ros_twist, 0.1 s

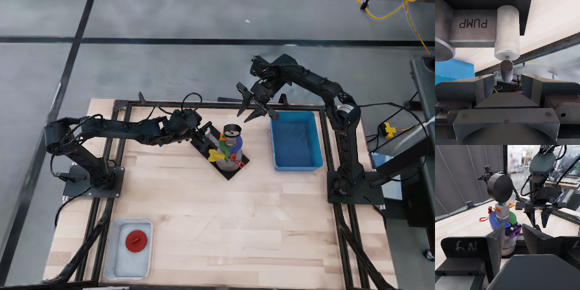R 186 -58 225, -67 66 -35, 70 71 0, 29. L 192 94 127, 53 -54 -65, 72 70 -1, 33. Camera -297 23 1031, 42 1 -91, 3 -100 1

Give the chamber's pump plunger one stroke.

right_twist: {linear: {x: 0.000, y: 0.000, z: 0.000}, angular: {x: 0.00, y: 0.00, z: 0.00}}
right_gripper: {position: 0.028}
left_twist: {linear: {x: 0.006, y: -0.012, z: -0.014}, angular: {x: 0.00, y: 0.00, z: 0.00}}
left_gripper: {position: 0.034}
